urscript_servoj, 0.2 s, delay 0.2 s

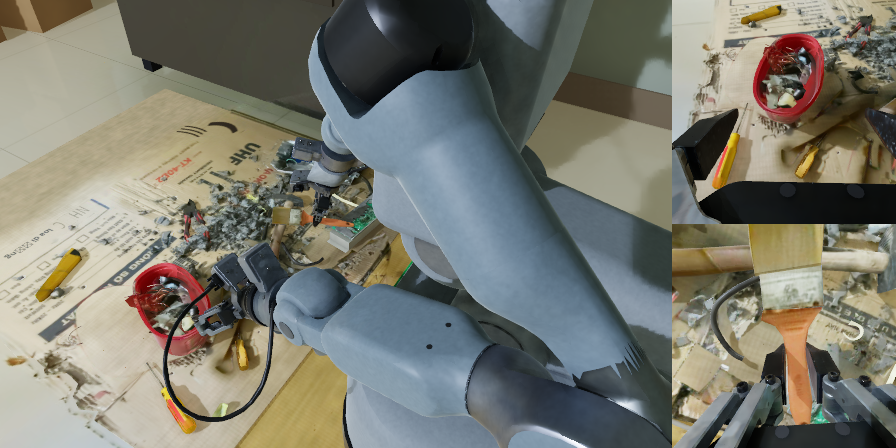R joints -15 45 -74 103 96 -27 54, 334 -161 85, 27 -2 -96, 44 -89 14, 18. L joints 116 -73 -29 -122 -11 15 -3, 290 214 209, 79 -11 -61, -14 -99 0, 101. Camera -171 566 892, 39 -62 -68, -85 -53 0
servoj([-0.2624, 0.7933, -1.2890, 1.8041, 1.6833, -0.4646, 0.9361]) # right
rq_move(209) # right
servoj([2.0166, -1.2802, -0.4991, -2.1332, -0.1898, 0.2599, -0.0567]) # left
rq_move(0) # left

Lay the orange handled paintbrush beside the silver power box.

servoj([-0.4322, 0.8228, -1.1255, 1.8499, 1.9678, -0.0935, 1.2198]) # right
rq_move(255) # right
